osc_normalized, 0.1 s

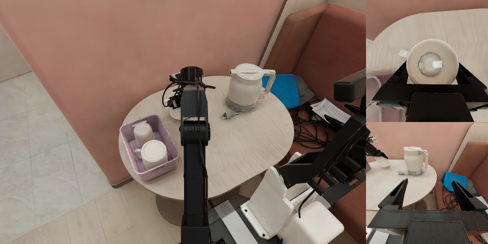R 125 -318 180, 100 2 -7, 2 -100 1, 101. L 521 104 90, 67 -2 -74, -4 -100 -1, 91. Camera -39 373 682, 58 -29 -76, -46 -89 -1

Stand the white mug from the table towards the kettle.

[0.000, 0.000, 0.000, 0.000, 0.000, 0.000, -1.00, -0.142, -0.093, 0.005, -0.006, 0.007, -0.105, 0.02]
